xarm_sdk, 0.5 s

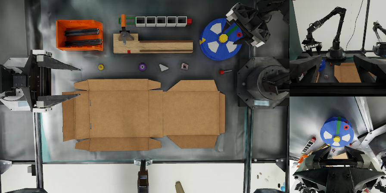R 167 -313 103, -22 29 -93, -68 -73 -7, 54. L -4 177 328, -2 -100 1, -100 2 0, 54. Camera -22 5 864, -3 -1 -100, 0 -100 1
right.set_servo_cartesian([167.1, -313.3, 102.9, -175.8, 20.9, -41.7])
right.set_gripper_position(850)
left.set_servo_cartesian([-3.7, 176.8, 328.3, -4.9, -89.3, 93.6])
left.set_gripper_position(850)

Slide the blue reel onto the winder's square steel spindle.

right.set_servo_cartesian([178.1, -321.1, 99.9, -180.2, 19.9, -49.5])
left.set_servo_cartesian([-3.7, 176.7, 328.2, -5.4, -89.3, 94.1])
